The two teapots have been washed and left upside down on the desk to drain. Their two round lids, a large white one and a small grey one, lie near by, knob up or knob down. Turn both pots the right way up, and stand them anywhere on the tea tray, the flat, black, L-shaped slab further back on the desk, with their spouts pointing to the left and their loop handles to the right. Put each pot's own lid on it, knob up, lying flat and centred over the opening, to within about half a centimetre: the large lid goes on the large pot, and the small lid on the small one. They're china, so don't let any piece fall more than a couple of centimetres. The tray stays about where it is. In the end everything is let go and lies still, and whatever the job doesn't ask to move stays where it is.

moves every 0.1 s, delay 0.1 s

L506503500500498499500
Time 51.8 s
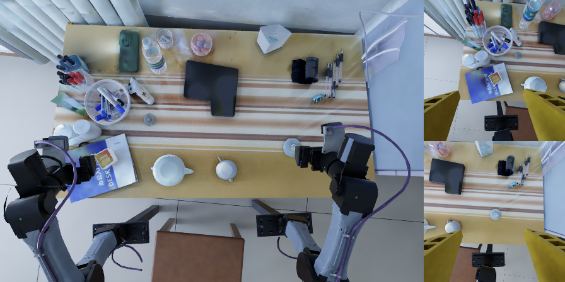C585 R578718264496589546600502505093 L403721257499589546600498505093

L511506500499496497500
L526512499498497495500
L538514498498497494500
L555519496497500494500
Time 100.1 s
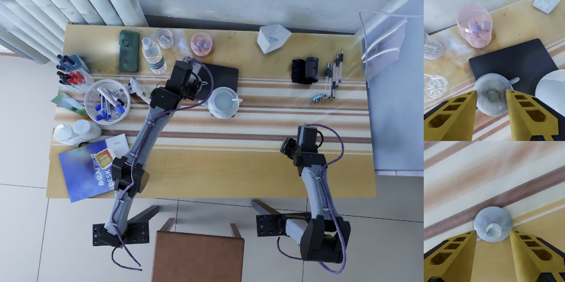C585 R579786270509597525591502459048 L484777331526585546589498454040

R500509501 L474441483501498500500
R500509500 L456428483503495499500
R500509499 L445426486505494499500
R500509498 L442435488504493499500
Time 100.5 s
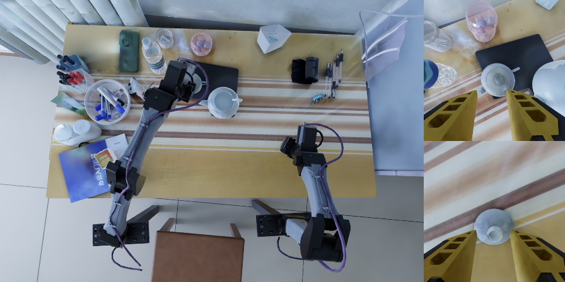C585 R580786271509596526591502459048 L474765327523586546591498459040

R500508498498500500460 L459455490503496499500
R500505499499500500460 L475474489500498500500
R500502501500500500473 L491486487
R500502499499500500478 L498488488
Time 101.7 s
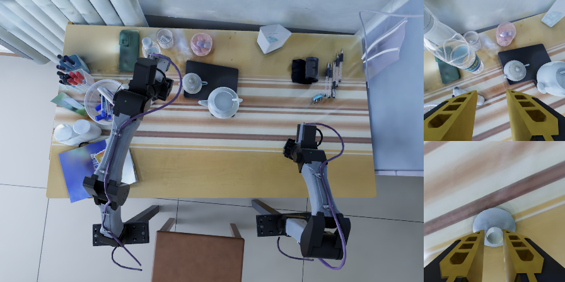C585 R577781271508598519593500463023 L461751325521584550593499464040

R446439525502477500490 L502507500
R442447523500476500490 L501507501
R441461520497475499490 L501504502
R442467518495474499490 L502503502
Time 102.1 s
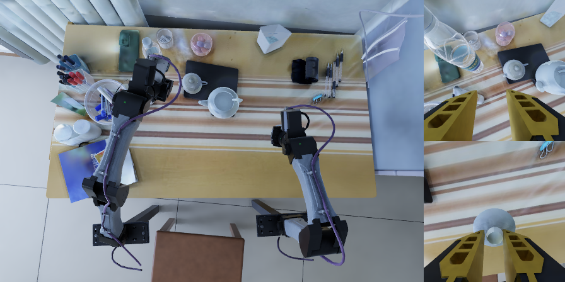C585 R559765283502596526599501488023 L461752325521584549593498463040

R442468519496473499490 L502502502
R441468521497473499490 L501502502
R439471522497472499490 L501502502
R439474522497472499490 L501502502
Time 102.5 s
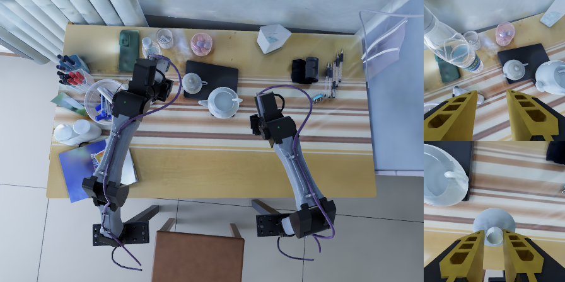C585 R539757293496597525599500516023 L461752325521584549593498463040

R437480528499474500490 L501502502
R436483533502475501490 L501502502
R447498528502481501490 L501502502
R459511521501486501490 L501502502
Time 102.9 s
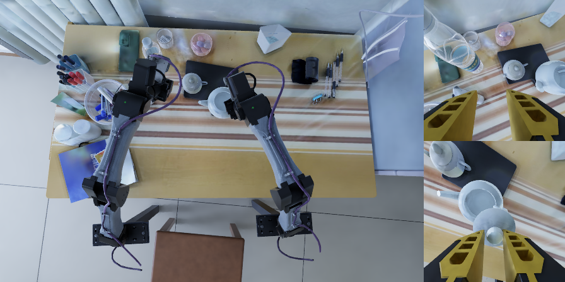C585 R519755307489596526592500540023 L461752325521584550593498463040

R479516507498492500490 L500502502
R490514502497495499490 L500502502
R494502499499497500490 L500502501
R495493499 L500502501
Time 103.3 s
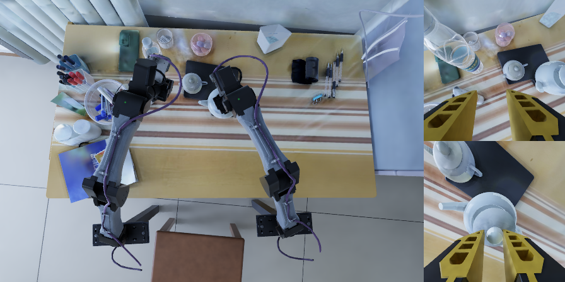C585 R515763309490597522589500546023 L461752325521584550593498463040

R495492499 L500502501
R495492499 L500502501
R495492499 L500502501
R495492499 L500502501
R496492499
R496493498
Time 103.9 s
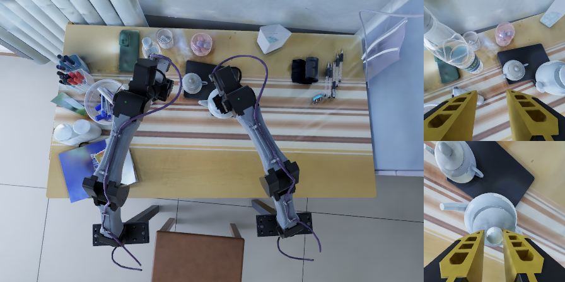C585 R515762310489597523589499546023 L461752325521584550593498463040

R498497497
R499499497
R500499498
hold
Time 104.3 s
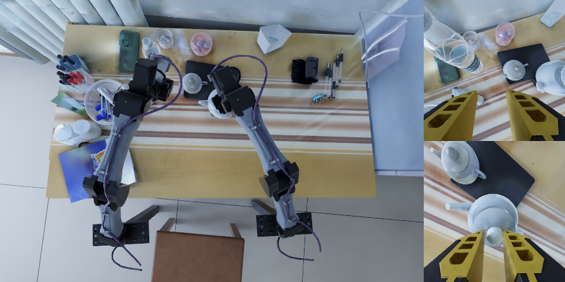C585 R514761309488597522588500547023 L461752325521584550593498463040

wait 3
R499501502
R497504503
R496507503
R496510502
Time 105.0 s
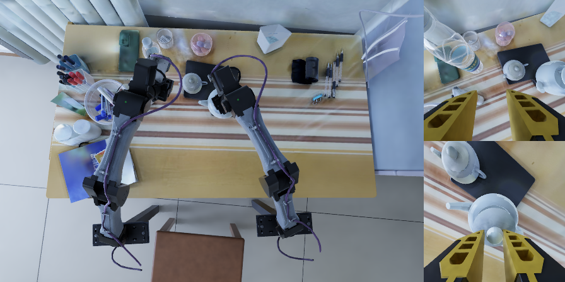C585 R514761309488597522588500547023 L461752325521584550593498463040

R496510502
R497510503
R498510503
R499510503
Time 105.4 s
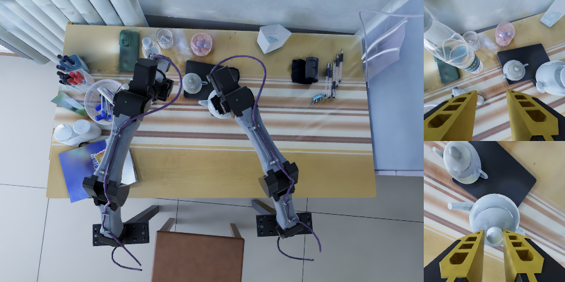C585 R513761309488597522588500547023 L461752325521584550593498463040

R499510503
R499510503
R499509502
R499507502
R500503501
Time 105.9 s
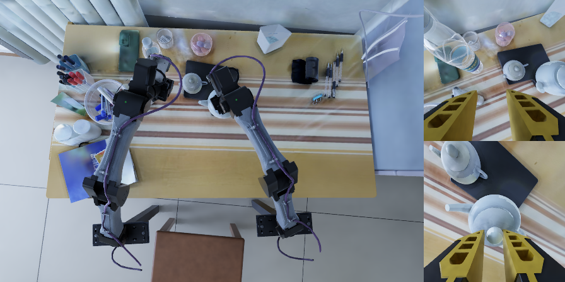C585 R513763309488597522588500547023 L461752325521584550593498463040

hold
hold
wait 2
R501499499500500500514
hold
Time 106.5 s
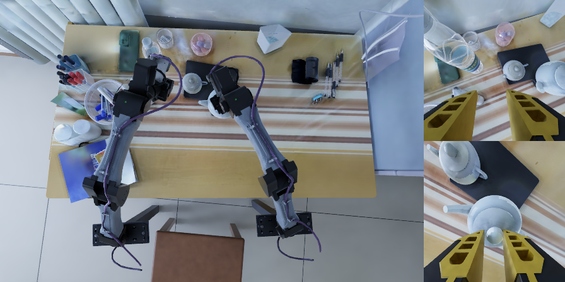C585 R513764310488597522588500547023 L461752325521584550593498463040

hold
R500498500500500500489
R500497500500500500489
R500498500500500500494
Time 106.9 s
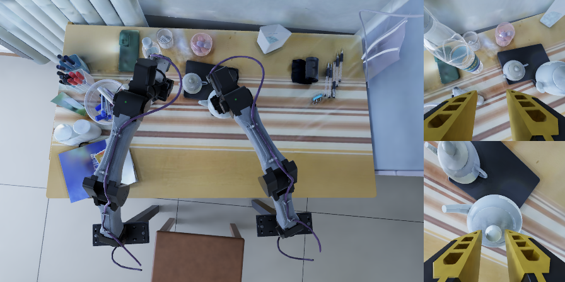C585 R513764309488597522588500547025 L461752325521584550593498463040

R500497500
R500498500
R500498500
R500498500500500500523
R500498500500500500523
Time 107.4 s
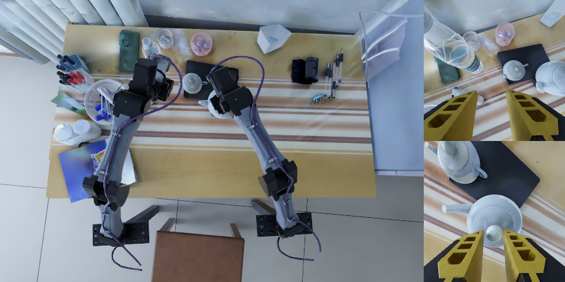C585 R513764309488597522588500547036 L461752325521584550593498463040

R500498500500500500512
hold
hold
hold
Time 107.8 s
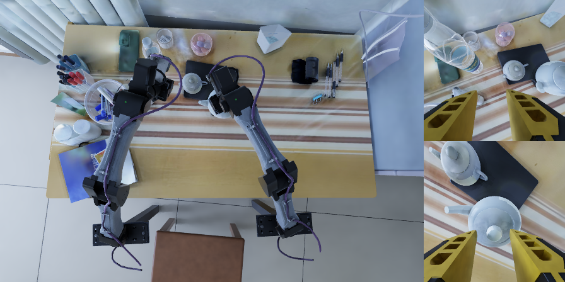C585 R512763310488597523588500547047 L461752325521584550593498463040

R504495492497500499500
R508489485495500498500
R512469486499501500500
R514452490503501502500
R531446492505504504500
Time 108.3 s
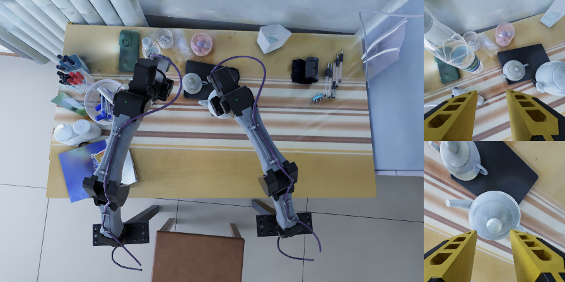C585 R514760307490598519588500547047 L461752325521584550593498463040

R548443492507507504500
R552452492506507504500
R544464492504506502500
R522480493502502501500
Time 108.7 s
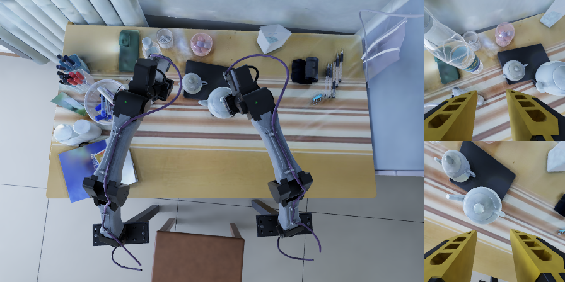C585 R528746307489596526593501538047 L461752325521584550593498463040

R508492493
R502494492
R502494493
R502494494
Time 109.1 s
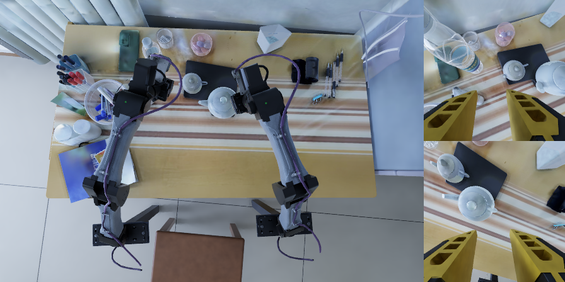C585 R530745306489596526593501537047 L461752325521584550593498463040

R502494494501497501500
R502493495
R501492497502498501500
R500491500503499501500
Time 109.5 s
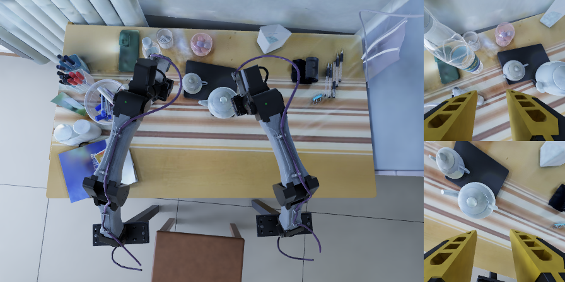C585 R530745305488596525592501539047 L461752325521584550593498463040

R500494500
hold
R499501502
R499502502
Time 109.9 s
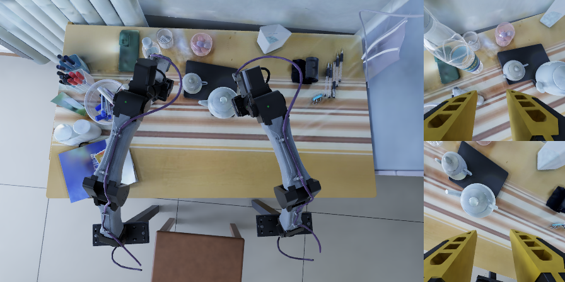C585 R530743304488596526592501540047 L461752325521584550593498463040

R499502502
R500502503
R499501502
R499500502
hold
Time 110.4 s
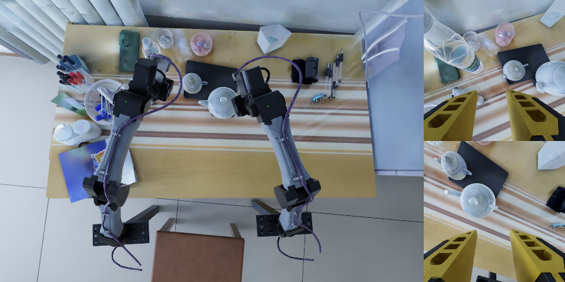C585 R530744304488596526592501540047 L461752325521584550593498463040

hold
hold
hold
hold
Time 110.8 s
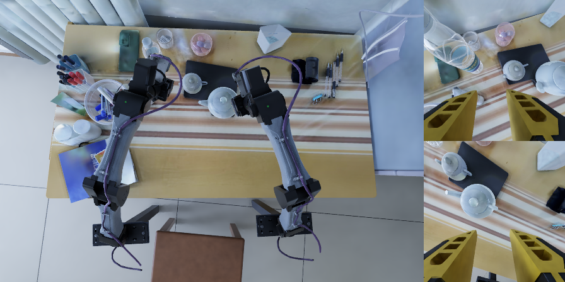C585 R530744305488596526592501540047 L461752325521584550593498463040

hold
hold
hold
hold
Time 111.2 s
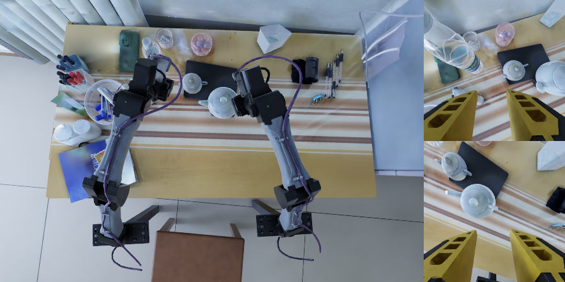C585 R530744305488596526592501540047 L461752325521584550593498463040

hold
hold
hold
hold
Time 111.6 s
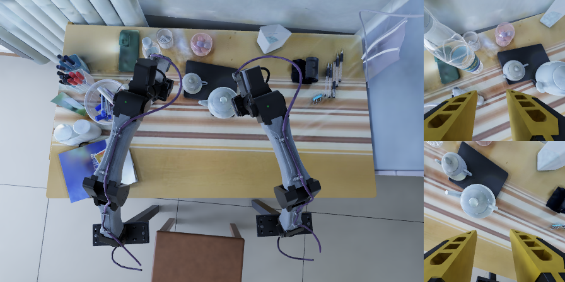C585 R530744305488596526592501540047 L461752325521584550593498463040

done
